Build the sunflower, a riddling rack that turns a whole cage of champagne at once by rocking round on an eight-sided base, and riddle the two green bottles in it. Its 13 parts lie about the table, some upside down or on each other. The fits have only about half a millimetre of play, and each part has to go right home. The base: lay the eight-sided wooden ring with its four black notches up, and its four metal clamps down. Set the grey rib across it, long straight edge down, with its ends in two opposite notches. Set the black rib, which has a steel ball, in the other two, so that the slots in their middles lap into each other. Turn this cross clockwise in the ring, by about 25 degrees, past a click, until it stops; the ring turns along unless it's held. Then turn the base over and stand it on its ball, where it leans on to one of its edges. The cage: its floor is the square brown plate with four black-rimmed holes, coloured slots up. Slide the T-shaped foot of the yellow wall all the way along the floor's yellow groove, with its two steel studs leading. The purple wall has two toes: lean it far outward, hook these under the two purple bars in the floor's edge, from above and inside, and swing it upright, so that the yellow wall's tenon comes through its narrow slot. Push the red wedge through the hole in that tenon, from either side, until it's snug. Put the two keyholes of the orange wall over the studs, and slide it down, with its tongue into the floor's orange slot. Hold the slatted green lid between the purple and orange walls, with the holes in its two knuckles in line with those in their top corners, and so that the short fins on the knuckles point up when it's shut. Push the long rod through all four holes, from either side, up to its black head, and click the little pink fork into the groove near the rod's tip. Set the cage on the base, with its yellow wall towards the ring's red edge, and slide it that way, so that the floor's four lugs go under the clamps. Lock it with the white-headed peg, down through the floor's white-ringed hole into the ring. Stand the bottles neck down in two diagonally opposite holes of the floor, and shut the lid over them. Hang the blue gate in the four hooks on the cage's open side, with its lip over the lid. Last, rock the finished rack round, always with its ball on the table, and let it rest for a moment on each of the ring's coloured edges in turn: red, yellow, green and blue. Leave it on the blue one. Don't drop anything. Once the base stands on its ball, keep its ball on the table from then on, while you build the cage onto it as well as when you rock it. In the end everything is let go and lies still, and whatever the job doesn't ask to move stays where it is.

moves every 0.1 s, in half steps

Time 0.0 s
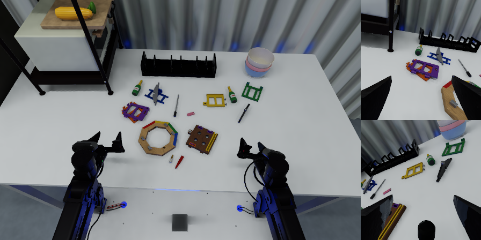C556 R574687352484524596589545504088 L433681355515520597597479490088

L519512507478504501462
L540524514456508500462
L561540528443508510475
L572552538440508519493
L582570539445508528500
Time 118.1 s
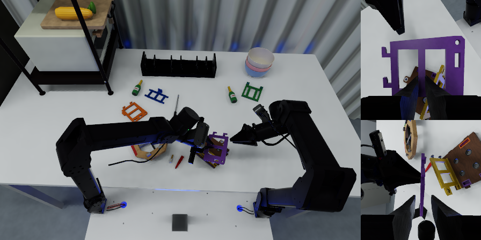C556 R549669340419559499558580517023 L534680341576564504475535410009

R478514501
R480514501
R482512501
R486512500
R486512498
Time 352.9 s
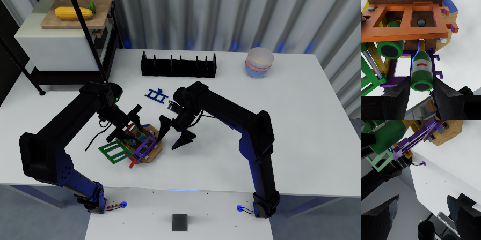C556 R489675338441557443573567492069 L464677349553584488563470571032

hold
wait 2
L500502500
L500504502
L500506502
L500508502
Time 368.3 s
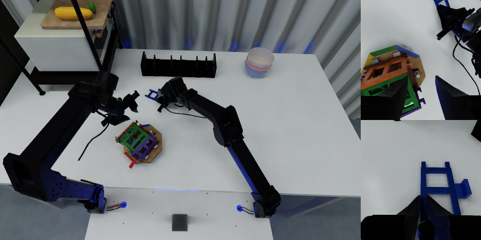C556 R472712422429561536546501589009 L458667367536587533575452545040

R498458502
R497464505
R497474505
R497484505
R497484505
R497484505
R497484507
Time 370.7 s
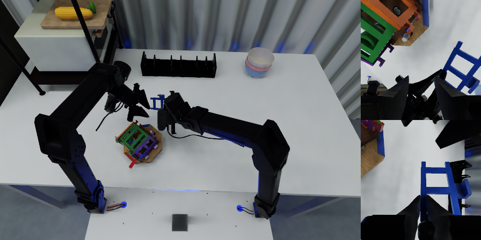C556 R487680382458562566492425565009 L473669372557582498499503600037

R562484427561480421492 L533506501417436484500
R564492436559482419492 L533506501415438488500
R554514454557484417492 L531506504414438490500
R546530467555488415492 L529506504412440492500
R533534479542492429492 L522506501423450495500
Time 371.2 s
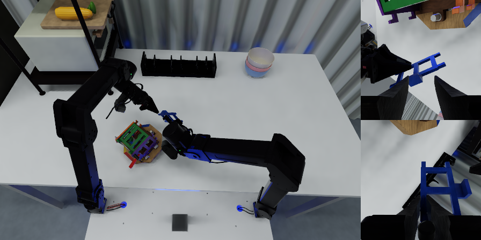C556 R498681369480547586437427525009 L480671375568571481461557572037

R526530486532496443492 L518504499433460497500
R516516496518500469492 L511500494457476498500
R510506501508500485492 L505500491476488499500
R508502503503502495492 L501498490486494500500
R508504501 L501500490488496500500
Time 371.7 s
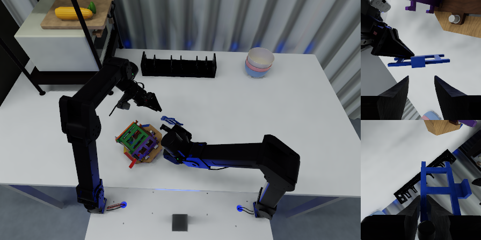C556 R500683368485540590424437516009 L482671376571566477453569555037

R510506501 L501500490490498499500
R510506501 L501500490490498499500
R506504501 L501500494492498499500
R504502501 L501500496494498499500
R504502499
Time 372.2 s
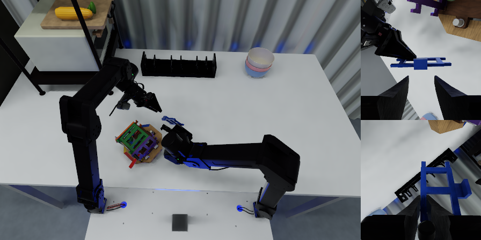C556 R501684368487540591424437517009 L482671375572565475452572551037

hold
hold
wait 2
L514512496
L523522493
L523518495
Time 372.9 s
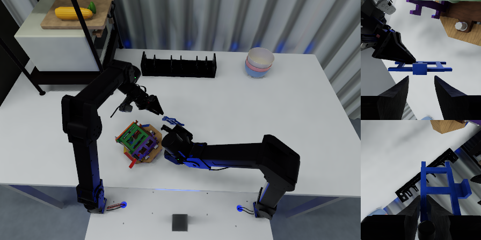C556 R501684368487540591424438517009 L484674374572565474452573549037

L522510499
L520506499504500501500
L520508497
L516508498
L508504501
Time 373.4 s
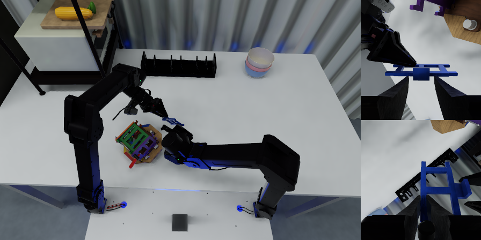C556 R501684368487540591424438517009 L488677373571565474452573549037

L508504501
L510506499
L512508498
L510504501
L506500501
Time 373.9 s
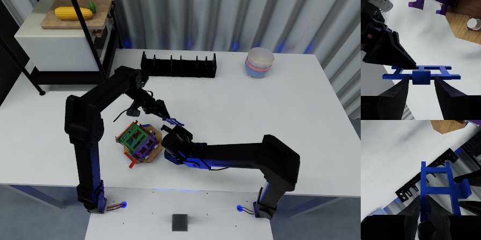C556 R501684368487540591423438517009 L490678372571565474452573549037

hold
hold
hold
hold
L500500502502500502463
L500500502502500500463
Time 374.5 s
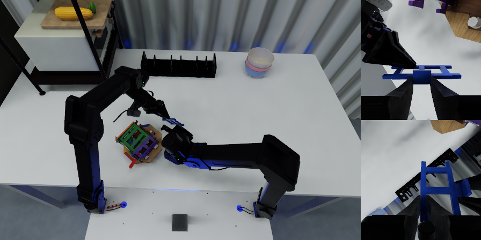C556 R501684368487540591424438517009 L490678372571566475452572550024

L500500502500500500477
L500500502500500500478
L500500500500500500478
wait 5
R500500500500500500514
R498502500500500500514
R498502500500500500512
R500500502
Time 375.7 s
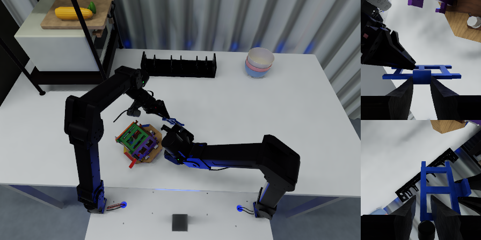C556 R501684368487540591424438517021 L490678372571566475451571550024

hold
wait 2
R503490477
R506480455
R507454451
R511436460498502498500
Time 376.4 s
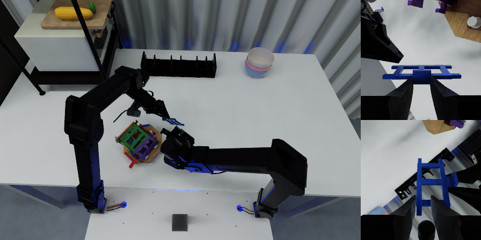C556 R501678361486540591424437516021 L490678372571566475451572550024

R533410501489508508500 L488500490511502521490
R551396531482514519500 L477500479522506541490
R585416561472520532500 L454490478540504565490
R604444566465524541500 L439480480549502576490
R583474557465514539540 L426468492553496573490
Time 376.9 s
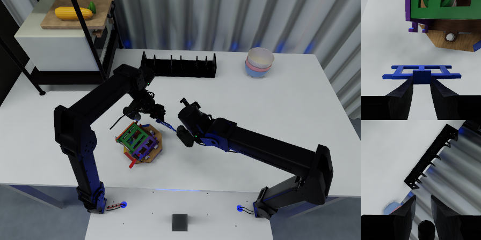C556 R518658372490551586444426537028 L483675368540592493432534565024

R547486544471502538540 L423462501550494566490
R468512531480468529535 L435478497537494545490
R409524527491444521516 L448494489522496527490
R370526521505424520506 L461510483512498512490
R367524517514416516500 L471514484509500505490
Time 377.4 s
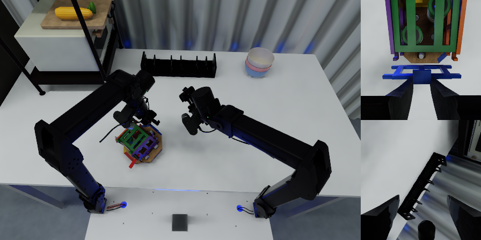C556 R506662381455554571449419529069 L471673363515598511426503567024

R378508505527414516500 L483506494507500503490
R388500496535414517500 L493498505506500501490
R417496485534428515500 L497496508506500501490
R441494482532442512500 L497496508506500501490
R470494486519468507500 L497496508
